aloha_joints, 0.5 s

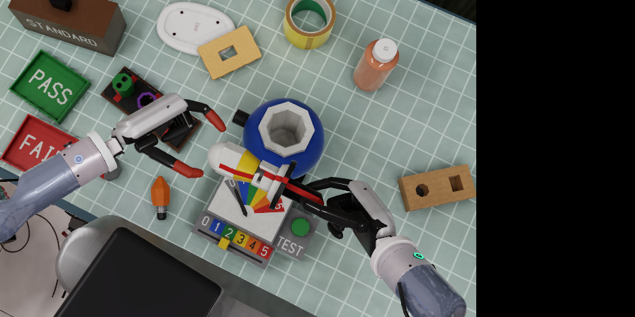R joints 44 -50 50 -101 119 27 -97, 392 -60 296, -4 100 0, 69 3 -72, 25, tips -13 73 144, -28 112 143, -27 76 81, -46 83 80, -63 89 75. L joints -30 -70 -21 -118 64 52 -23, 387 99 293, 4 -100 2, 100 4 -1, 63, tips 14 52 146, 28 130 144, 26 80 79, 43 81 74, 61 89 69. Camera 230 -36 1109, 19 10 -98, 47 -88 0
[-0.531, -1.216, -0.368, -2.055, 1.117, 0.901, -0.402, 0.62, 0.014, 0.052, 0.146, 0.028, 0.130, 0.144, 0.026, 0.080, 0.079, 0.043, 0.081, 0.074, 0.061, 0.089, 0.069, 0.774, -0.881, 0.876, -1.762, 2.076, 0.479, -1.697, 0.25, -0.013, 0.073, 0.144, -0.028, 0.112, 0.143, -0.027, 0.076, 0.081, -0.046, 0.083, 0.080, -0.063, 0.089, 0.075]

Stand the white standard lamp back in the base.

[-0.567, -1.294, -0.362, -2.094, 1.031, 0.966, -0.288, 0.69, 0.014, 0.052, 0.146, 0.028, 0.129, 0.144, 0.026, 0.080, 0.079, 0.043, 0.081, 0.074, 0.061, 0.089, 0.069, 0.774, -0.881, 0.876, -1.762, 2.076, 0.479, -1.696, 0.00, -0.013, 0.072, 0.144, -0.028, 0.112, 0.142, -0.027, 0.076, 0.081, -0.046, 0.083, 0.080, -0.063, 0.089, 0.075]
